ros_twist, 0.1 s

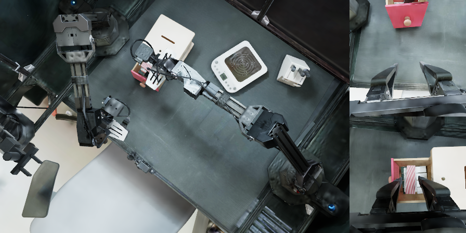R -21 201 93, -7 56 -83, 99 11 -1, 40. L -223 185 81, 59 8 -80, 10 -99 -2, 56. Camera -243 -85 1218, 12 9 -99, 61 -79 0

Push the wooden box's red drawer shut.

right_twist: {linear: {x: 0.077, y: -0.022, z: 0.173}, angular: {x: 0.06, y: 0.14, z: -0.03}}
right_gripper: {position: 0.040}
left_twist: {linear: {x: 0.000, y: 0.000, z: 0.000}, angular: {x: 0.00, y: 0.00, z: 0.00}}
left_gripper: {position: 0.056}
